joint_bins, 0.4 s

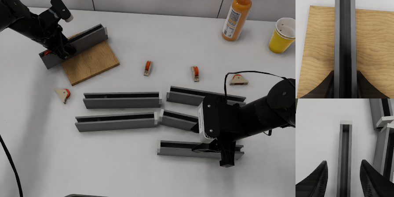R joints 15 96 -48 45 50 -109, 245 -111 103, -5 58 -82, 100 8 -1, 37. L joints 3 129 -97 -31 48 72, 507 249 44, 28 -37 -89, -77 -64 2, 21. Camera 25 -23 687, 47 5 -88, 10 -100 0

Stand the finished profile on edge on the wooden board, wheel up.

128 128 128 128 128 128 98 128 127 129 126 127 129 108
